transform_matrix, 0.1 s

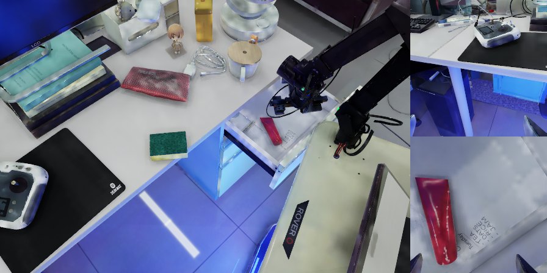R 160 -369 -56, 8 -17 -98, -85 -53 3, 70. L 235 301 121, 98 5 -19, 4 -100 -8, 87. Camera 141 270 724, 24 -47 -85, -89 -46 0
right matrix: 0.525 -0.848 0.078 0.160 -0.830 -0.530 -0.174 -0.369 0.188 0.027 -0.982 -0.056; gripper: 0.070
left matrix: 0.193 0.037 0.980 0.235 -0.067 -0.996 0.051 0.301 0.979 -0.075 -0.190 0.121; gripper: 0.087

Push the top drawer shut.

right matrix: 0.460 -0.887 -0.020 0.117 -0.888 -0.460 -0.024 -0.389 0.012 0.029 -1.000 -0.011
left matrix: 0.193 0.037 0.981 0.235 -0.067 -0.996 0.051 0.301 0.979 -0.076 -0.190 0.121
